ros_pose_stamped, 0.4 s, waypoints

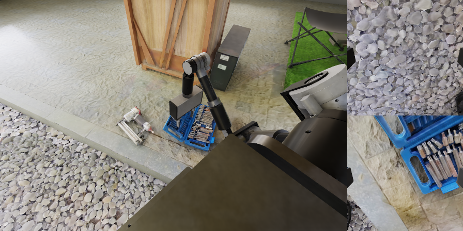R 455 -424 200, 0 -1 -100, -2 -100 1, 82. L 531 415 212, -1 0 -100, -1 -100 0, 82. Base. Head -42 50. Camera 126 -53 822, 48 -43 -77, -67 -74 0
right_pose: {position: {x: 0.4548, y: -0.4238, z: 0.2002}, orientation: {x: 1.000, y: -0.009, z: -0.002, w: 0.005}}
right_gripper: {position: 0.0817}
left_pose: {position: {x: 0.5310, y: 0.4149, z: 0.2118}, orientation: {x: -1.000, y: 0.007, z: 0.006, w: 0.002}}
left_gripper: {position: 0.0820}
base: {forward: 0.0000, left: 0.0000, turn_left: 0.000}
head: {pan: -0.728, tilt: 0.872}

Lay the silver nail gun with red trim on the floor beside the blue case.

right_pose: {position: {x: 0.4547, y: -0.4239, z: 0.2002}, orientation: {x: 1.000, y: -0.009, z: -0.002, w: 0.005}}
left_pose: {position: {x: 0.5310, y: 0.4150, z: 0.2116}, orientation: {x: -1.000, y: 0.006, z: 0.007, w: 0.002}}
base: {forward: 0.0195, left: 0.0036, turn_left: 0.015}
head: {pan: -0.727, tilt: 0.872}
